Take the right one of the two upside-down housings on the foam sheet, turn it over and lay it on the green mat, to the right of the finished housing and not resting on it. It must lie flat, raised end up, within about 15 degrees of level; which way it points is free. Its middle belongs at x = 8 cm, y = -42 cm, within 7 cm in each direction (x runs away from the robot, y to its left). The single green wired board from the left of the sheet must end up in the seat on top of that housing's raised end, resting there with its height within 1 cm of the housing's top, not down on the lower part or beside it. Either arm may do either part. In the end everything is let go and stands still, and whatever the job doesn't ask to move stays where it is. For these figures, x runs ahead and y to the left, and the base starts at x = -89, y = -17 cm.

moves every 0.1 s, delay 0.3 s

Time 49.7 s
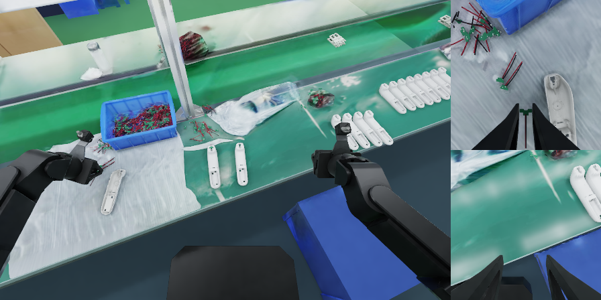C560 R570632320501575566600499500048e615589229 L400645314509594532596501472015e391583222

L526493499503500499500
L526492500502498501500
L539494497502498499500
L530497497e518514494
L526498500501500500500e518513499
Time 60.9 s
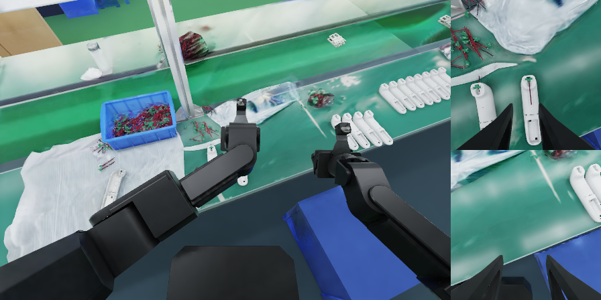C560 R570632320501575566600499500048e615589229 L510632332503589546600499496029e448597270

hold
hold
hold
hold
hold
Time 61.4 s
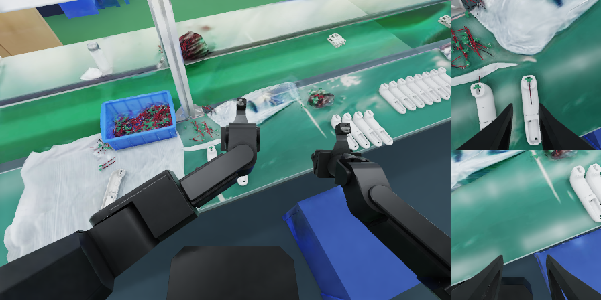C560 R570632320501575566600499500048e615589229 L510632332502589546600499496029e448597270

done
